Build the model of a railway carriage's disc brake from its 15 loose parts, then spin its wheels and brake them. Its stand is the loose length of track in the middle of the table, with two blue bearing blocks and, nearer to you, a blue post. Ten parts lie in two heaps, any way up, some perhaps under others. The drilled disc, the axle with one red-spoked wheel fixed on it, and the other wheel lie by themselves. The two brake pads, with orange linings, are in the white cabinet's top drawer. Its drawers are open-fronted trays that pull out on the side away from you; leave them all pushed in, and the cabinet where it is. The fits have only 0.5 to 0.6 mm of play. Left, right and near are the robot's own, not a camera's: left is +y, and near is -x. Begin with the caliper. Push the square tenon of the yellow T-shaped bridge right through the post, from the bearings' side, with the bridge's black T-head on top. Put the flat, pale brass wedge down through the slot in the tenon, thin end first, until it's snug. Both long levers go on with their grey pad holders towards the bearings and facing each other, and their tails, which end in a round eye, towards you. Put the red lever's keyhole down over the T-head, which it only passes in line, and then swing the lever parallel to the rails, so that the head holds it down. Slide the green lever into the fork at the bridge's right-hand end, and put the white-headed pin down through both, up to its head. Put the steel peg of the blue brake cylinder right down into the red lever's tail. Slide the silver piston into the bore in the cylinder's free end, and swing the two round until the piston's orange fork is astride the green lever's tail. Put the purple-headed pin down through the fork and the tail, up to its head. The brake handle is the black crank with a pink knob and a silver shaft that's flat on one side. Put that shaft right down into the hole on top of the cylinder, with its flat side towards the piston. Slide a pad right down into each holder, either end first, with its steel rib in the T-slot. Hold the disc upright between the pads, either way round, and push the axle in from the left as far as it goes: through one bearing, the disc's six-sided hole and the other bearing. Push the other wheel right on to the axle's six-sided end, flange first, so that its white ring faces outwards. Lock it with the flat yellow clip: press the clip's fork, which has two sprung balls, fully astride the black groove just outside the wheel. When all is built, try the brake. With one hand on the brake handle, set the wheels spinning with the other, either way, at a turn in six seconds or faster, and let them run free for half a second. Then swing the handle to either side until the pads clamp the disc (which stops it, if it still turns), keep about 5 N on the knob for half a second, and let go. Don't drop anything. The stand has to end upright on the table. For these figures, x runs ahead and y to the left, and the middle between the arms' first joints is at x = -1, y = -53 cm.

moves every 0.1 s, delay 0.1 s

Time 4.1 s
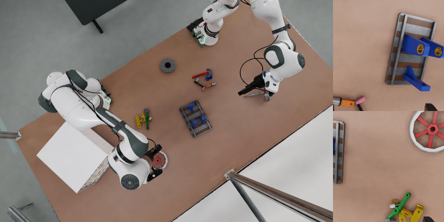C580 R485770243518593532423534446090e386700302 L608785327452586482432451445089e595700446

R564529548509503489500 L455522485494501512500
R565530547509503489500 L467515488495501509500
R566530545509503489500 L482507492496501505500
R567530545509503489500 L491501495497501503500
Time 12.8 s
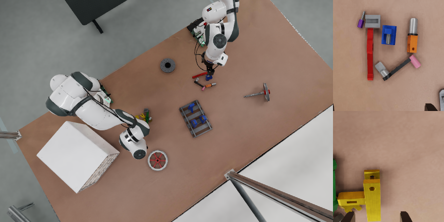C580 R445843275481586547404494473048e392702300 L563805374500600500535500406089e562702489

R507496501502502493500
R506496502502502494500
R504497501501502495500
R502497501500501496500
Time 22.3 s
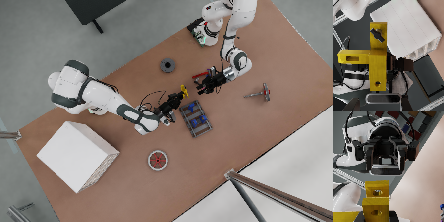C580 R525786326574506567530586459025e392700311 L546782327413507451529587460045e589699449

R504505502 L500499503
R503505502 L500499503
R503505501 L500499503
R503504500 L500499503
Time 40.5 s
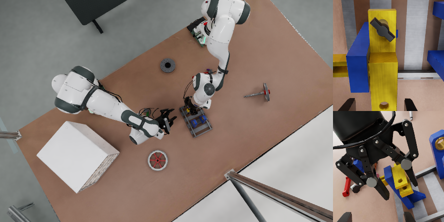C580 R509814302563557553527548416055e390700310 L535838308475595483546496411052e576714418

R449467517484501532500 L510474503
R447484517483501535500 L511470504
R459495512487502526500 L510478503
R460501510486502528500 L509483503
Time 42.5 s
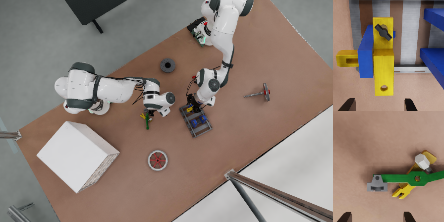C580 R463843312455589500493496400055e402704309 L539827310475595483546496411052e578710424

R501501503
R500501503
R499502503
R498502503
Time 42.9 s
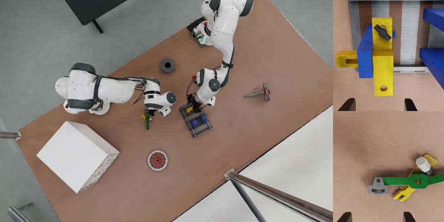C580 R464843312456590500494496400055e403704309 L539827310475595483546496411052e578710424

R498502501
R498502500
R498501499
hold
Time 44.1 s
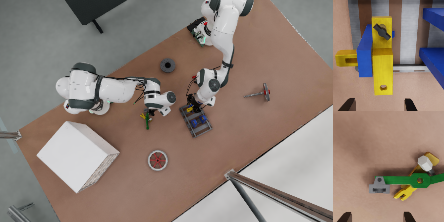C580 R463844312454589499494496400055e405705309 L539827310475595483546496411052e578710424

R481538501
R479543501
R480540502500501500500
R482535501
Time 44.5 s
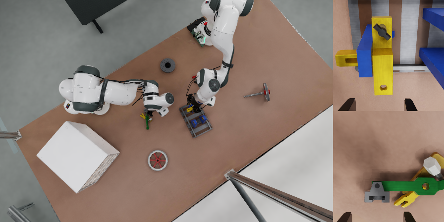C580 R457855312452588498494495400055e408708306 L539827310475595483546496411052e578710424

R487526501
R491520501
R494513501
R495509501
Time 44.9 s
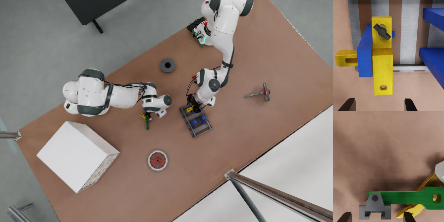C580 R454862312451587499494495400055e412710304 L539827310475595483546496411052e578710424

R496506501
R497504501
R497504501
R497503501
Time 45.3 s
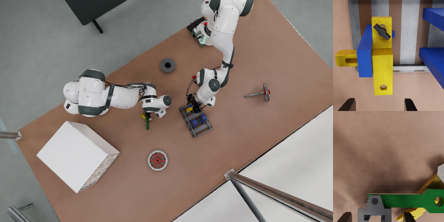C580 R454862312451587499494495400055e412710304 L539827310475595483546496411052e578710424

R497502501
R497500500
R499498499
R500497499
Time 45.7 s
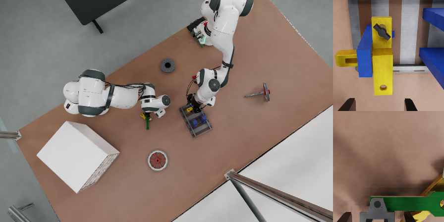C580 R453864313452588499493496400055e412710304 L539827310475595483546496411052e578710424

R500496498
R500496498
R500497499
R499497499
R499498500
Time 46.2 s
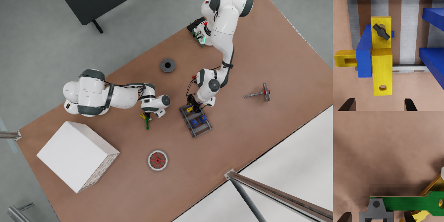C580 R454863312453588499493495400055e412710304 L539827310475595483545496411052e578710424

hold
hold
hold
hold
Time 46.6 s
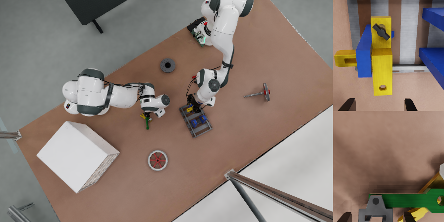C580 R453863312453588498494495400055e411710304 L539827310475595483545496411052e578710424

hold
R500500500500500500460
R500500500500500500460
R500500500500500500460
R500500500500500500466
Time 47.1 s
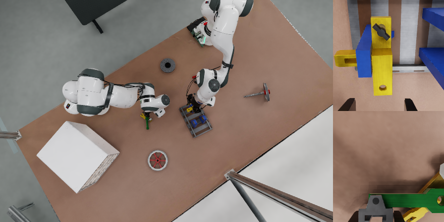C580 R453863312453588498494495400030e411710304 L539827310475595483545496411052e578710424

R500500500500500500471
R500500500500500500471
R500500500500500500471
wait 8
R500498500
R500495500
R500484500
R500473500
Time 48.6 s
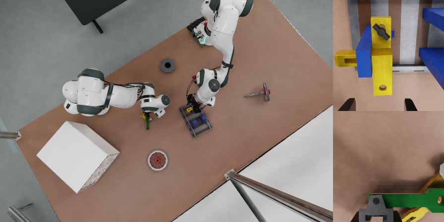C580 R454862312453588498494494400030e410708305 L539827310475595483545496411052e578710424

R501463501504493500490
R502457504509486499490
R504463508516473497490
R506471508522463496490
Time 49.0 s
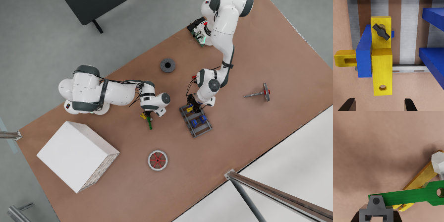C580 R456852311456590495512501401030e404705309 L539827310475595483545496411052e578710424

R506483508526453495490
R508493508529447494490
R511500508530443493490
R513503508530441492490
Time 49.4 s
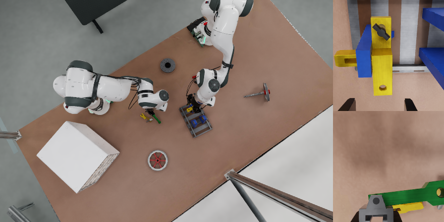C580 R458850312462592496557520421030e400703311 L539827310475595483545496411052e578710424

R514504508528440492490
R515503508526439491490
R516502509524438490490
R516501509523437490490
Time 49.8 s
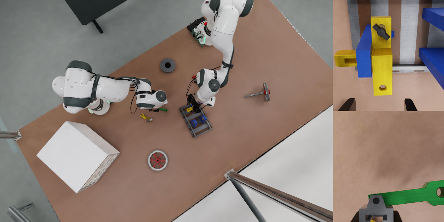C580 R463852313471596499593528479030e399702310 L539827310475595483545496411052e578710424

R515502508520440490490
R514504507518444491490
R511510506514456492490
R509515505511466494490
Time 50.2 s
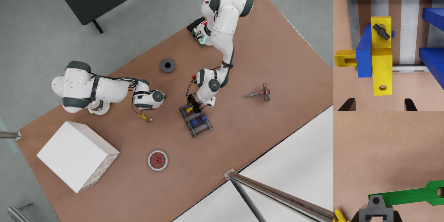C580 R467854314479598500590519540030e399702310 L539827310475595483546496411052e578710424

R507522505508479496490
R507527505506487498490
R507528505505493499490
R508526504505496500490
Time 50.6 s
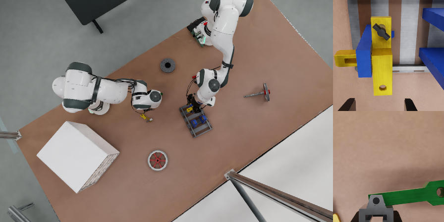C580 R466859314482598500582515556030e401704307 L539827310475595483546496411052e578710424

R508521504505499500490
R509516504504500500490
R511511504503500500490
R511507504
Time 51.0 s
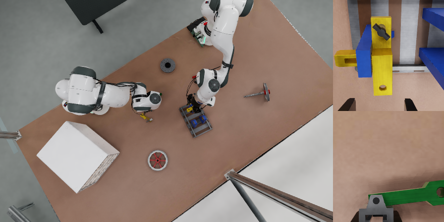C580 R466862314482598501581514557030e403705305 L539827310475595483546496411052e578710424

R512506504
R511506504
R511506504
R509506504
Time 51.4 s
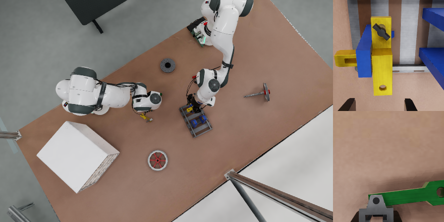C580 R467863315482598502581514557030e405706303 L539827310475595483546496411052e578710424

R506505503
R503504502
hold
hold
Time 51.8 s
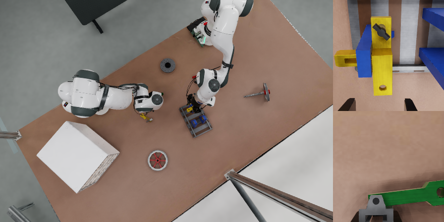C580 R469864316482598504581513557030e406707302 L539827310475595483546496411052e578710424

R498498500
R498498500
R499499500
hold
R500499500
hold
R501500500500500500516
R501500500500500500516
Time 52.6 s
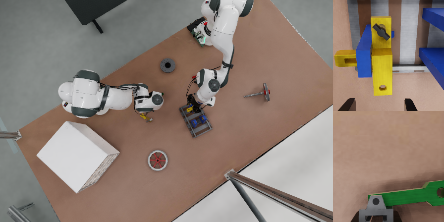C580 R469864316482598504581513557034e407708302 L539827310475595483546496411052e578710424

R501499500500500500516
R501498500500500500508
R502494500
R502490500
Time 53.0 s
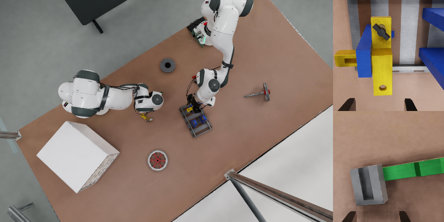C580 R469864316482598504581513557046e407708302 L539827310475595483546496411052e578710424

R503481499
R502472499500501501500
R500465497500510502500
R497460493499518503500
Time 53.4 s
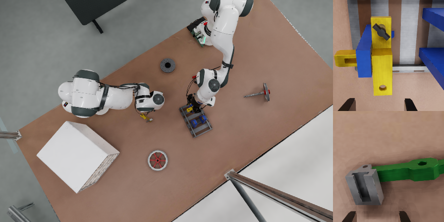C580 R472860316482598505584513553046e405706303 L539827310475595483546496411052e578710424

R492463488497532505500
R487469486495543506500
R484476486494554508500
R482482485494560510500
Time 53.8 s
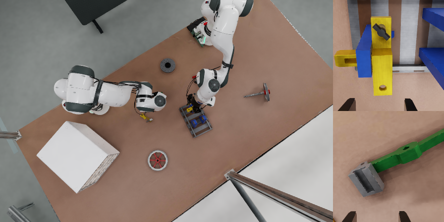C580 R471854313479598507596519519046e401704306 L539827310475595483546496411052e578710424

R482485484494564512500
R483487484493565513500
R484486486492565514505
R485486488492565515505
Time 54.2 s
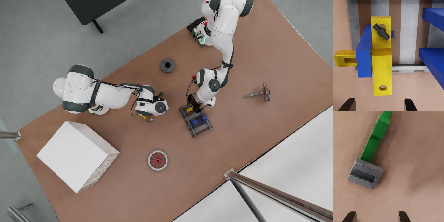C580 R466852307474596514583529453046e400703306 L539827310475595483546496411052e578710424

R486486490491564516500
R487486490491564517500
R487486491491564518500
R488486493490563519500
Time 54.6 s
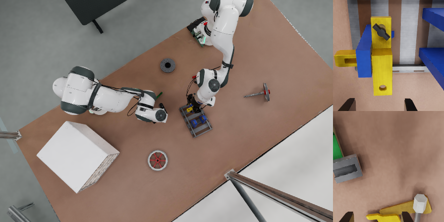C580 R462850301469593520530529409051e399703304 L539827310475595483546496411052e578710424

R489487494490563520500
R490488495489562521500
R492489497491556520500
R494491499492551519500
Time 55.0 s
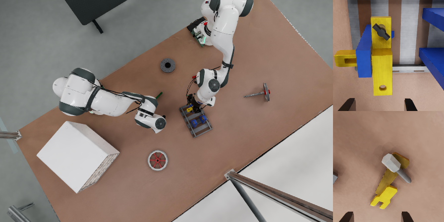C580 R457848296465590527458510410051e399704302 L539827310475595483546496411052e578710424

R497493502495539515500
R500495505498530511500
R503496508501518506500
R504496510503510503500
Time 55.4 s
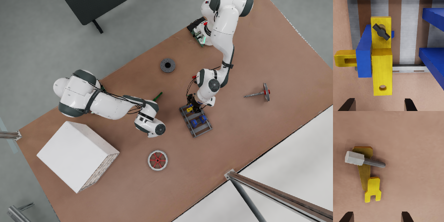C580 R456847294463588530435498424051e399704301 L539827310475595483546496411052e578710424

R504495511504506501500
R504495512504504500500
R504495511505503500500
R504495511505503500500
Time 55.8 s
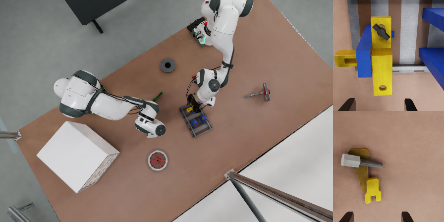C580 R456847294463587531432497427051e400704301 L539827310475595483546496411052e578710424

R503495508504502499500
R502497504
R501498502
hold
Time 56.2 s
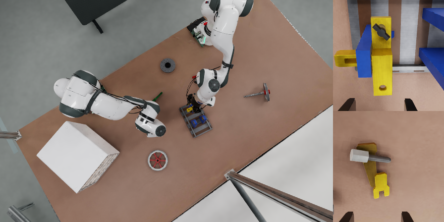C580 R457846296464587535430499429051e400704301 L539827310475595483546496411052e578710424

hold
hold
hold
hold
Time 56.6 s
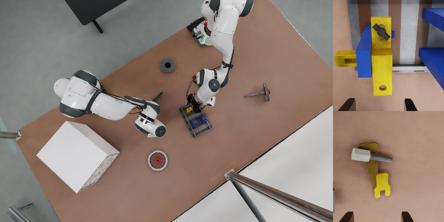C580 R457846297464586535431500428051e400704301 L539827310475595483546496411052e578710424

R497503501
R495508503
R490518508
R485528512
R482538516
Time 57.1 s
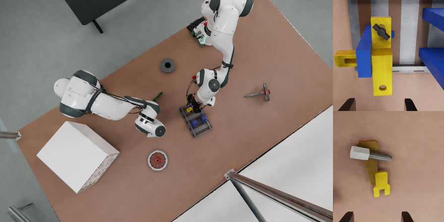C580 R455848298463586535431500428051e401705300 L539827310475595483546496411052e578710424

R481544518
R483542516
R486537514
R490528510
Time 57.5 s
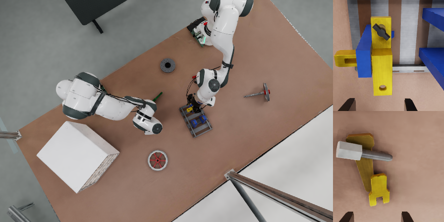C580 R450859303463586535431500427051e403707299 L539827310475595483546496411052e578710424

R493522507
R496516504
R497513503
R498511502
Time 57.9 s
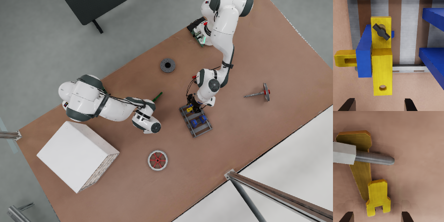C580 R448863304463586536431501428051e406708297 L539827310475595483546496411052e578710424

R498510502
R498509501
R498508501
R498507501
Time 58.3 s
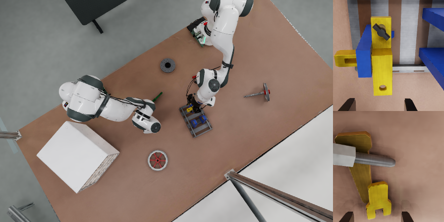C580 R448864304463586536431501428051e406709297 L539827310475595483546496411052e578710424

R498507501
R498506501
R498504500
R499502500
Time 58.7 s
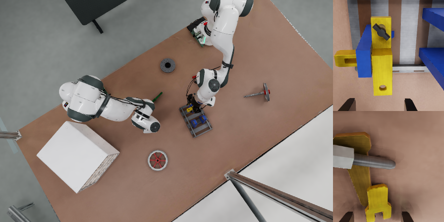C580 R448866305464586535431501428051e406709297 L539827310475595483546496411052e578710424

hold
hold
hold
R500500499499499501460
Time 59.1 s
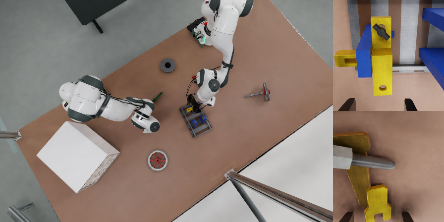C580 R448866305464587535431501428051e406709297 L539827310475595483546496411052e578710424

R500500499499499501460
R500500499499499501460
R500499498500499500470
R500499498500499500475
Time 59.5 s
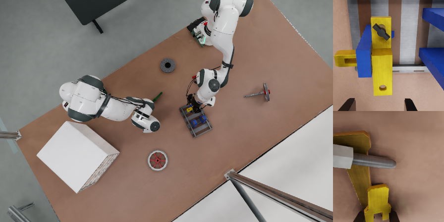C580 R448866305464587535431500428025e407709297 L539827310475595483546496411052e578710424

R500499498500499500475
R500499498500499500475
hold
hold
